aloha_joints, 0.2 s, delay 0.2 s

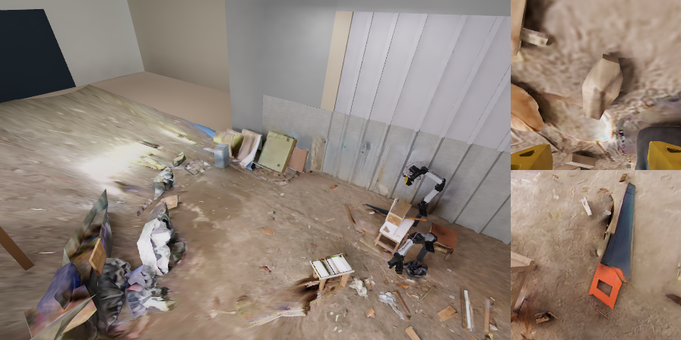R joints -13 78 98 -84 -6 -11, 275 -314 305, 46 -1 -89, -2 -100 0, 94. L joints 45 158 94 -41 -18 47, 219 558 -201, -40 4 -92, -7 -100 -1, 50. Camera 1019 2453 2089, 32 -75 -58, -92 -39 0
[0.789, 2.764, 1.636, -0.716, -0.311, 0.814, 0.53, -0.231, 1.355, 1.713, -1.461, -0.096, -0.193, 1.00]

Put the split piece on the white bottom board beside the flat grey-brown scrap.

[0.841, 2.782, 1.502, -0.468, -0.286, 0.956, 0.52, -0.231, 1.355, 1.713, -1.461, -0.096, -0.193, 1.00]
